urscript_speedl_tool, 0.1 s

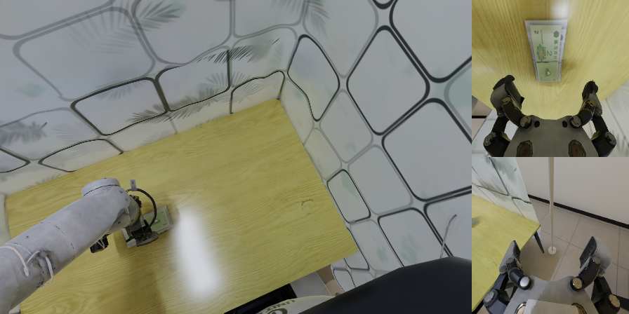R 445 607 440, -74 28 60, 63 1 77, 120. L -270 843 106, 0 100 1, -43 -1 90, 120. Camera 912, 0 94 34, 100 0 0

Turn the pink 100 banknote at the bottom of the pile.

speedl(in_tool([0.000, 0.000, 0.000, 0.00, 0.00, 0.00]), a=5) # right
rq_move(0) # right
speedl(in_tool([0.004, 0.001, 0.001, 0.00, 0.00, 0.00]), a=5) # left
rq_move(6) # left
